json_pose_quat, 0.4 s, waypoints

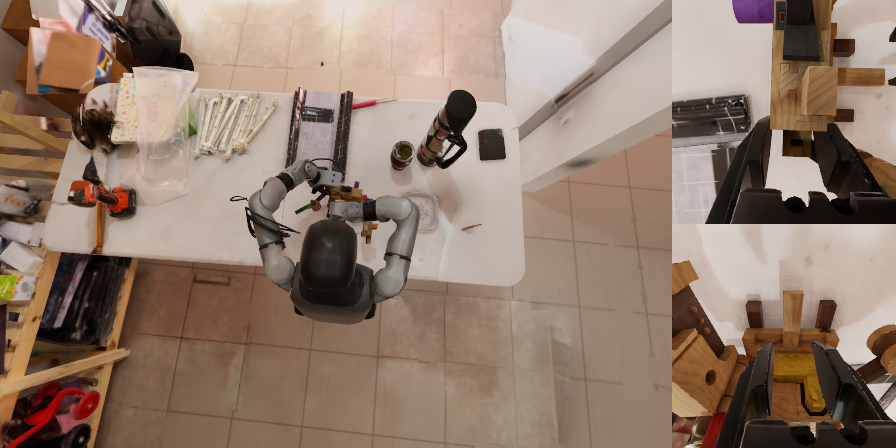R 239 4 87, 17 -3 -98, 12 99 -1, 30. L 325 51 85, -4 -51 -86, -99 12 -2, 32. Camera -8 -13 1044, 21 3 -98, 12 -99 -1
{"right": {"position": [0.239, 0.004, 0.087], "rotation": [0.088, 0.061, 0.994, -0.008], "gripper": 0.030}, "left": {"position": [0.325, 0.051, 0.085], "rotation": [0.193, 0.639, -0.722, 0.184], "gripper": 0.032}}

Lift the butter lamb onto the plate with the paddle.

{"right": {"position": [0.247, 0.003, 0.038], "rotation": [0.088, 0.057, 0.994, -0.007]}, "left": {"position": [0.325, 0.051, 0.083], "rotation": [0.192, 0.637, -0.724, 0.181], "gripper": 0.017}}
